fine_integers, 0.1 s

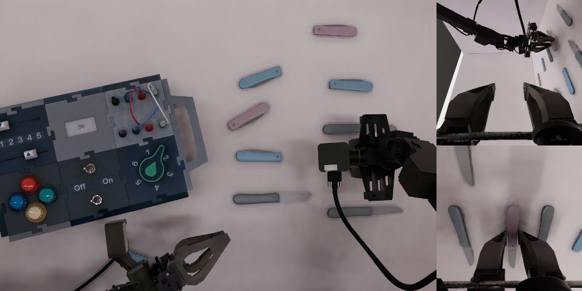R 335 -365 19, 1 0 -100, 100 0 1, 19. L 216 -76 194, 51 -86 1, 0 -1 -100, 44. Camera 301 -4 844, 8 -11 -99, -4 -99 11
33454,-36484,1940,22250,22161,130,1917,21648,-7598,19351,-5301,19181,-19323,4402

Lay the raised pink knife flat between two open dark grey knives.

33618,-36675,1480,22244,22111,143,0,21648,-7598,19352,-5288,19187,-19340,4414
